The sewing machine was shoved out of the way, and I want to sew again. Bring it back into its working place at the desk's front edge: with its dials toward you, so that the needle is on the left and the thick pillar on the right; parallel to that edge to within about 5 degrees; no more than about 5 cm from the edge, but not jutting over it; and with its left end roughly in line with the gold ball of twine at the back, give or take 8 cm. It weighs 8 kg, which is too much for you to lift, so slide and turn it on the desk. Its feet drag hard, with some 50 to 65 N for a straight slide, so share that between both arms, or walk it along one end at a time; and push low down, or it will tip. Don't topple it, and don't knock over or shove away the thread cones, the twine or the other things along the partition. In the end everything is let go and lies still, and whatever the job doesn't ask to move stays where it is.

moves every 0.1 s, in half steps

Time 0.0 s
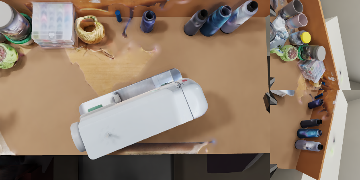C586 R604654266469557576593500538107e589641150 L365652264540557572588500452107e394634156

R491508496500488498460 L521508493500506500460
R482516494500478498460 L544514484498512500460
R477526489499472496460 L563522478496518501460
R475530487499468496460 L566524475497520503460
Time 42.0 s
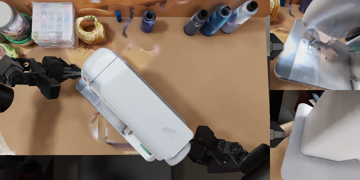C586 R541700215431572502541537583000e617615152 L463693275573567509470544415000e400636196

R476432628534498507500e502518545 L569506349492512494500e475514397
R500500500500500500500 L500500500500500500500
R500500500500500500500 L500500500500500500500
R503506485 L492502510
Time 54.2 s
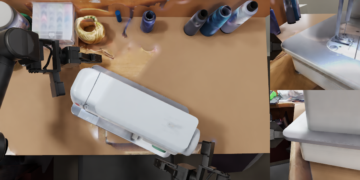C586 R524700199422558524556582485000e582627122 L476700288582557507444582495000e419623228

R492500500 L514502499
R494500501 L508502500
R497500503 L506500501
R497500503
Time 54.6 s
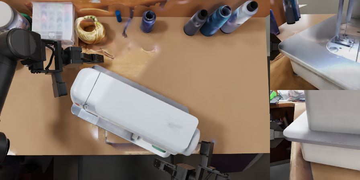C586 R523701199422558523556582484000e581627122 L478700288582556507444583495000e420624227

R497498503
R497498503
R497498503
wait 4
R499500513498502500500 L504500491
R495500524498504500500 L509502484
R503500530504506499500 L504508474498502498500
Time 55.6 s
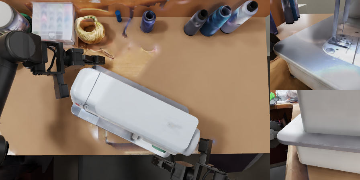C586 R522700202422557525555582483000e580629123 L479701287582557507444582495000e418625226

R512500526505506497500e514498507 L499514469494504499500
R517500519503502497500e525496509 L495514468492504502500
R519500520505500497500 L495516460490504502500
R522500524507500496500 L493518450490502502500
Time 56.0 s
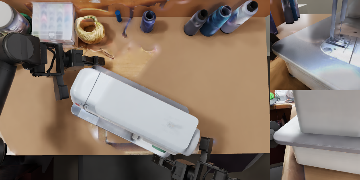C586 R522700203421557524554582484000e583629125 L478700286582557508444582494000e417626224

R527500527507500494500 L493522442490504500500
R529500528505498495500 L492522436490504500500
R500500500500500500500 L500500500500500500500
R500500500500500500500 L500500500
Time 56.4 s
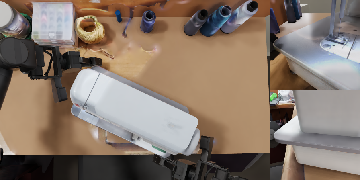C586 R523700202421557522555582485000e584629126 L477701286582557510443582493000e415628222

R502498502 L513500503
L503500503
R504500501 Le503498503
hold
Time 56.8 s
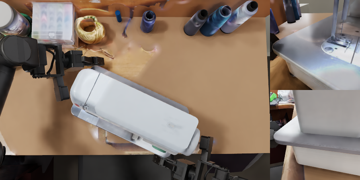C586 R523700202421557522555582485000e584629126 L478701286581557510443582494000e416627223

R504500501
hold
R506498509503504497500 L500502492498504498500
R511498520505508495500 L500508482493508497500
R513496530505508497500 L501510477494508499500
R515496538506508499500 L501512467492506502500
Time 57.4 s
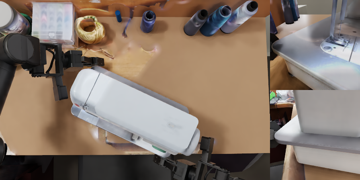C586 R523700202422557523555582484000e584629125 L478701286583556507444583494000e417626224

R520494543508506498500 L501514457492506502500
R523494548511506495500 L501516449490506500500
R527494547511504495500 L500518445490504500500
R529494547511504495500e522502518 L501518440488504501500
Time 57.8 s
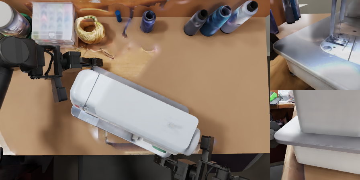C586 R524700202421557521555582485000e585629126 L476700285582557510444582494000e414628221

R530494544511504495500 L501518438487504499500
R529494545511502495500 L502518438489506498500
R529494545509502496500 L502518438489506498500
R529494545509502496500 L504518438489506498500
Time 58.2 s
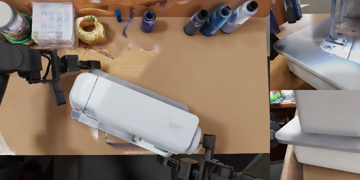C586 R526700202420557518556582487000e589629128 L474700283582556512444583492000e411630217

R529494545512502497500 L506518435489506498500
R529494545512502497500 L506518435490506500500
R526494543509502496500 L508518435489508498500
R526496543509502496500 L513518421487508499500e478512466
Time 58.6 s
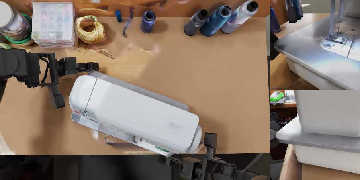C586 R528700202419557515556582490000e591629131 L473701281581557515444582491000e408631213

R528496543511502495500 L508514424489506498500
R533496554511502495500e516508525 L517514412487508497500e476516456
R534496550509500496500 L514512415488508494500
R529494549511502495500 L519516422489510496500
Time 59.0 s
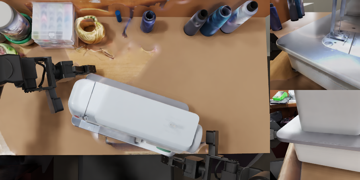C586 R530700202419557511556582492000e594629133 L471700279580557518444582489000e405632209

R527494547511502495500 L527512402488510494500e476516448
R526494550512502497500 L518516408489510496500
R530492561514502499500e522506532 L525518419489510496500
R529492557512502497500 L530518407487512495500e489514459
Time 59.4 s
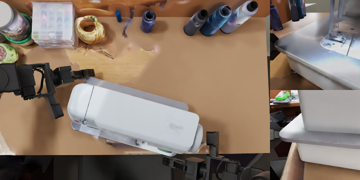C586 R531700201418557509556582493000e595628134 L469700275580557521445582487000e400633203

R540492579516500496500e533506548 L525514410488510494500
R533494566513500495500e534500542 L529514418489510496500
R523492558514502497500 L537512399488510494500e486514448
R526490570514502499500e522502536 L528512404488510492500
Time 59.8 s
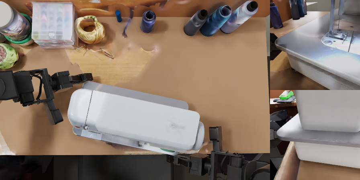C586 R535700202418557505557582495000e599628138 L468701273578557523444582485000e398633198

R525490566514502497500e529498537 L540510395488514492500e488510454
R531490581516502498500e536498549 L531512399488512494500
R533490585518500496500e532500550 L542510396488514492500e492510455
R531492575516500496500 L545508379488512490500e486510440
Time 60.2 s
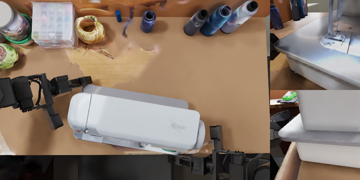C586 R536700202417556501556583497000e603627141 L466700272577557527445582485000e395633193

R536490594520500496500e528502553 L536514387488510492500
R530492577515502495500e530494542 L560514339483518489500e480512420
R526490588518506498500e528494543 L534524376485514495500
R526492578518506496500 L559526325479520490500e482510420
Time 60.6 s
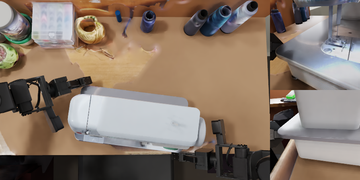C586 R539700204418557497557582499000e606626147 L466697271578555531447584485000e393633190

R521488583520508498500e512500528 L534534369481514498500
R519490574518506498500e516496527 L555536326476522495500e488510427
R522488587520506498500e522494536 L534538367481516498500e496510446
R521490575516506498500 L553556306473524498500e491512422
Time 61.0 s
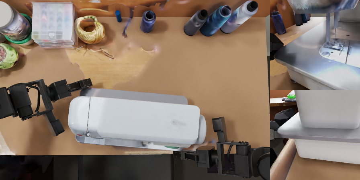C586 R541700206418557496557582501000e608626149 L467695270578553533449585486000e392633187

R513488565516508498500 L532542370481516498500
R514488579518510500500e505504523 L550562312473526498500e493508434
R513490569515508501500e512498524 L531548366478516501500e500508453
R514488591518510500500e511500532 L549568315471526500500e496510437
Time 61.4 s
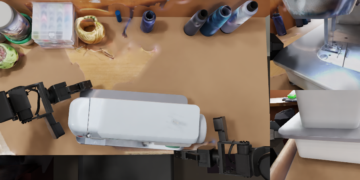C586 R541700206418557496557582501000e608625150 L467693269578551535450586486000e391632185

R500500500500500500500 L500500500500500500500
R500500500 L500500500500500500500
R501498512 L495496515
L491488525
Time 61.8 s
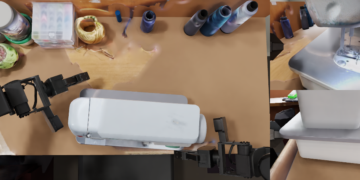C586 R541700206418557496557582501000e608626149 L466691273578550537451586487000e391632188

R499502496 L498498502
R499502496
R499502496
L505528493494512499500
L509554484490526500500
L510552481488526503500
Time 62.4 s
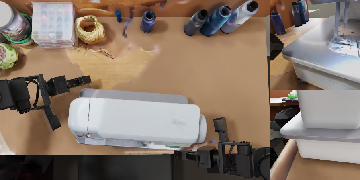C586 R541700206418557496557582501000e608626149 L467698270582552526449585488000e394632193

L508536480490522502500
L507520478494514499500
L505506478496506501500
L507500476496504501500
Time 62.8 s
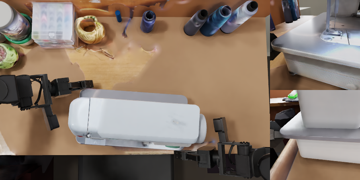C586 R541700205418557496557582501000e608626149 L468701266583553517448585489000e396632198

L506502474496504499500
L511506465493506497500
L513508458491508498500
L513510450491510498500
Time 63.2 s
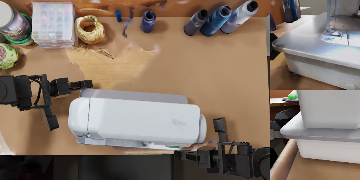C586 R541700205418557496557582501000e608626149 L468701266583553518448585489000e396632197

L515512441491510498500
L516512433489508498500
L517514429489508496500
L519514428489508496500
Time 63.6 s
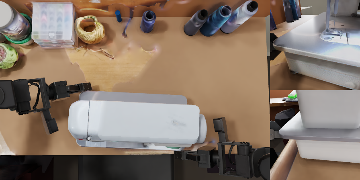C586 R541700205418557496557582501000e608626149 L466701264582554520448584488000e394632194

L520510436489510496500
L520506436489510496500
L520506434489508496500
L522508434491508496500
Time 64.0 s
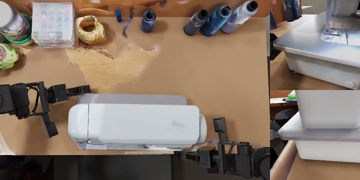C586 R541700205418557496557582501000e608626149 L466701262581554521448584486000e392632191

L523508439491510496500
L523508439491510496500
L523508437491508496500
L523508439490510494500
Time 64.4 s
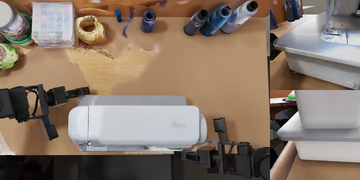C586 R541700205418557496557582501000e608626149 L465701260581554523448584486000e391631189

L526508443488512494500
L527508445489512496500
L525508445491512496500
L500500500500500500500
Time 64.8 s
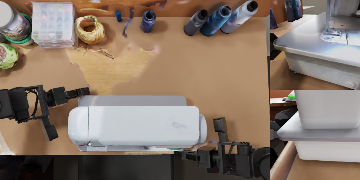C586 R541700205418557496557582501000e608626149 L465701260581554523448584486000e391631188

hold
L503502493
L503502493
L503502493
L503502493
L503500493
L503500493
L503502493
L503502495
L503500495
L503500493
R527480492 L474482496
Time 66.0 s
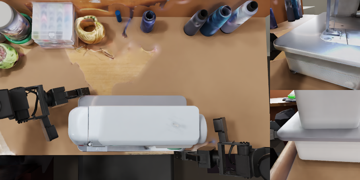C586 R542699205418557496557582500000e609624149 L464700260581554522449584485000e390630188

R552458484 L447464500
R578438493502500498540 L423442493500502500540
R588426499502500498540e557412499 L414426491502500502540
R594420508501500496540e555406506 L409420486503498503540
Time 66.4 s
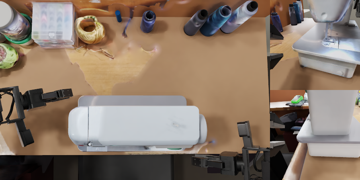C586 R556686204417556496556583500034e617611146 L450688257582553521449585485035e381621185

R592420508499498496540 L411420479502498502540
R571436507502498498540 L428438481502500502540
R553454509502500498540 L446456488500500502540
R528476504500500498538e513466505 L474476496500500500537
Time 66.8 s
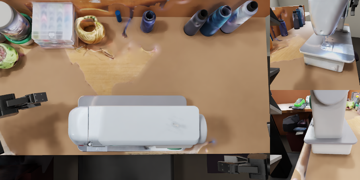C586 R569674204418556496556583500088e622601146 L437677253582553521449585485089e374608181

R512492506502500498525e512476508 L490492502502500502523
R504500499500498498513 L498498502502500502511
L499498504
L497498507
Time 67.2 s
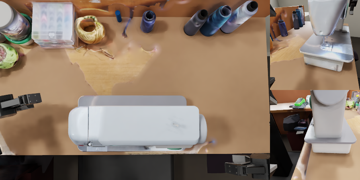C586 R570674204418557495557582500107e623598147 L437676253582553521449584485106e373607181

L497498507
L497498505
L497498505
hold
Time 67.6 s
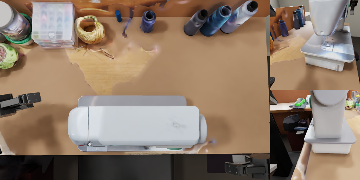C586 R570674205418557495557582500107e623598148 L437676253582554522448584486106e373607181

hold
hold
hold
hold
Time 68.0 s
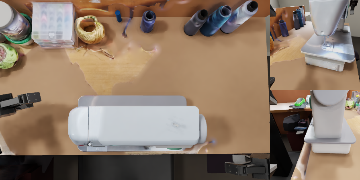C586 R570674205418557495557582500107e623598148 L436676254582554522448584486106e373607181

hold
hold
hold
hold
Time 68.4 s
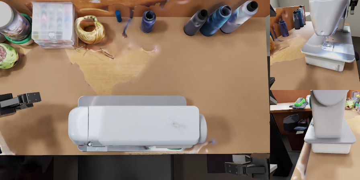C586 R570674205418557495557582500107e623598148 L436676254582554522448584486106e373607181

hold
hold
hold
hold
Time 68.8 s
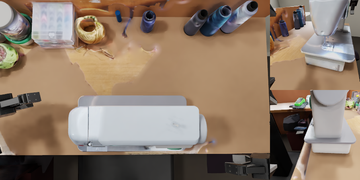C586 R570674205418557495557582500107e623598148 L436676254582554522448584486106e373607181

done
